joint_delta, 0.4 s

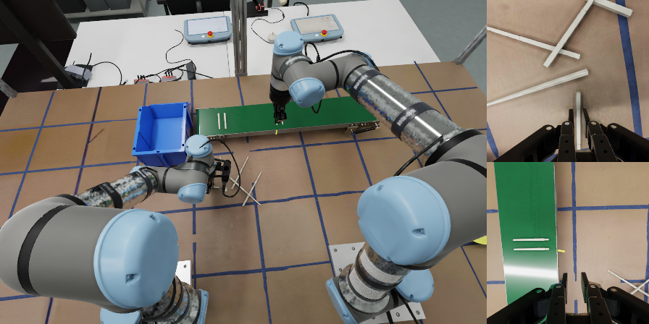R joints 103 -74 88 -106 -91 104, 564 -113 212, 0 -1 -100, -100 0 0, 22. L joints -102 -103 -130 -36 91 90, 401 165 21, 0 -1 -100, -98 19 0, 16. Camera 9 54 946, 46 -3 -89, -10 -100 -2

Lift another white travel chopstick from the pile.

R500500500500500500499 L499491498510500499501
